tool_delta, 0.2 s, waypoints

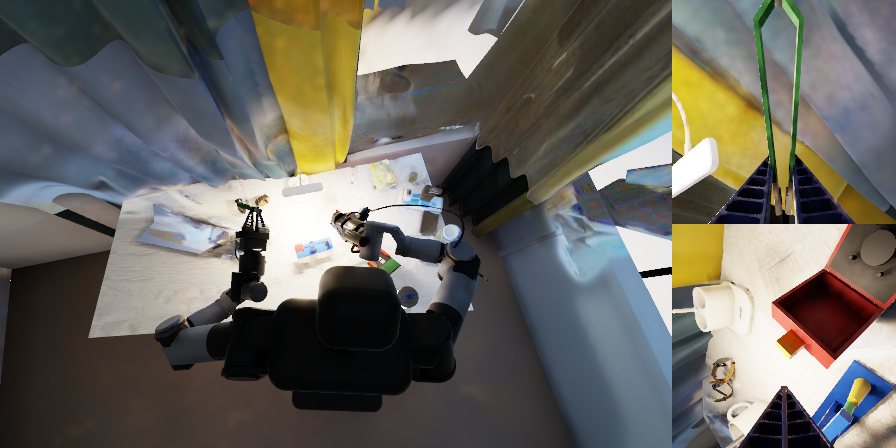R -3 1170 375, -41 76 50, 48 65 -59, 0. L -272 1019 374, -1 -18 98, -73 -67 -13, 18. Camera 1297, 1 95 30, 100 -1 0

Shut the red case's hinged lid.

R500500500500500500500 L506498499505510485482
